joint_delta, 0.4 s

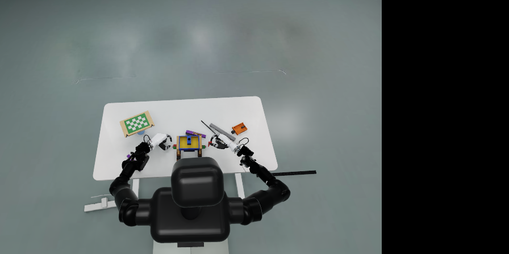R joints 30 -40 33 79 -65 -1 17, 423 -126 129, -1 100 -4, 100 1 -1, 6, tips -44 128 181, -48 159 201, -49 123 148, -68 130 138, -88 137 128. L joints -32 16 -46 -52 109 -6 -17, 466 131 18, -10 -78 -62, 96 -23 13, 27, tips 36 112 189, 39 176 200, 43 125 148, 65 130 140, 85 134 133. Camera -90 -7 1309, 47 0 -88, -1 -100 0

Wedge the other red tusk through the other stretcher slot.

R498514505490510500507494t500499500i500501500 L500500500500500500500506t500500500i500500500
